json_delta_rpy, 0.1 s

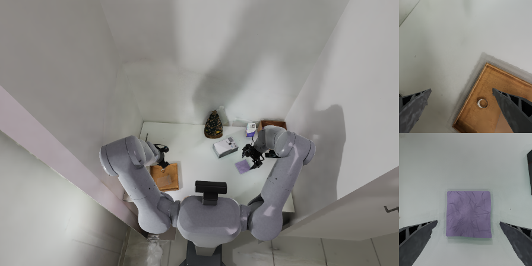R 381 -219 45, -15 31 -94, 90 44 0, 82. L 352 265 105, 41 -13 -90, -74 -62 -25, 83. Camera -194 25 1187, 56 3 -83, 6 -100 0

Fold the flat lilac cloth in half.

{"right": {"grip": 1.00}, "left": {"position": {"x": -21.0, "y": -0.5, "z": -11.7}, "rotation": {"roll": -0.5, "pitch": 3.3, "yaw": -4.4}}}
